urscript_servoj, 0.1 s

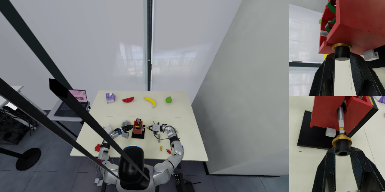R joints -58 -52 48 32 35 -19 58, 353 -90 105, 27 84 -47, 92 -8 38, 19. L joints -39 44 -15 23 21 -44 -33, 363 75 114, 52 -81 -25, -38 4 -92, 19. Camera -76 -66 1005, 67 3 -74, 1 -100 -3
servoj([-1.0045, -0.9123, 0.8402, 0.5588, 0.6158, -0.3334, 1.0082]) # right
rq_move(196) # right
servoj([-0.6764, 0.7660, -0.2577, 0.3943, 0.3662, -0.7623, -0.5828]) # left
rq_move(196) # left

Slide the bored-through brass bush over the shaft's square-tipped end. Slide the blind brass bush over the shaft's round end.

servoj([-1.0194, -0.9042, 0.8491, 0.5308, 0.6050, -0.3029, 0.9850]) # right
rq_move(255) # right
rq_move(255) # left
